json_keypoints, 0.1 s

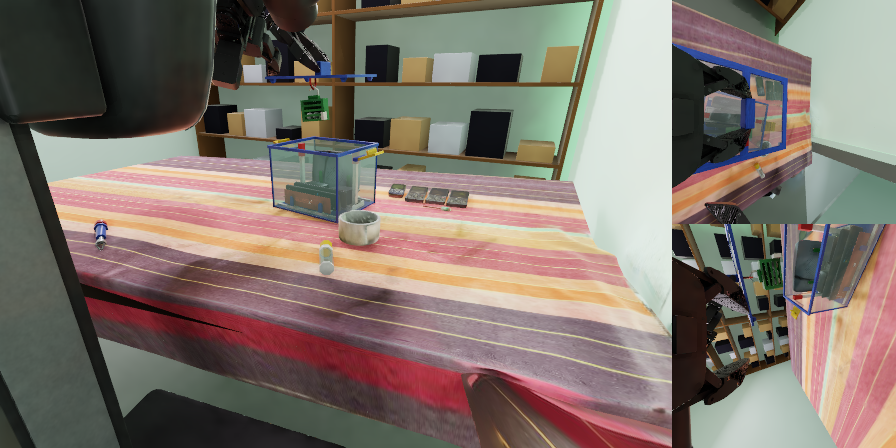R 404 38 349, 81 42 -42, -35 91 23, 84. L 558 -84 351, -8 -70 -71, -99 13 -2, 56. Camera -361 -415 321, 88 28 -38, 31 -95 0
{"right": {"points": [307.0, -12.1, 398.9, 422.2, -9.4, 337.1, 386.1, 84.8, 360.9]}, "left": {"points": [567.3, 0.5, 436.6, 520.2, -78.6, 350.7, 595.6, -88.5, 352.2]}}

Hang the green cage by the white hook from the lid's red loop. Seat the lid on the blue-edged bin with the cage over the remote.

{"right": {"points": [307.1, -12.2, 398.7, 422.3, -9.5, 337.0, 386.1, 84.8, 360.8]}, "left": {"points": [550.3, -23.2, 407.3, 509.9, -98.4, 321.1, 543.4, -108.3, 321.2]}}
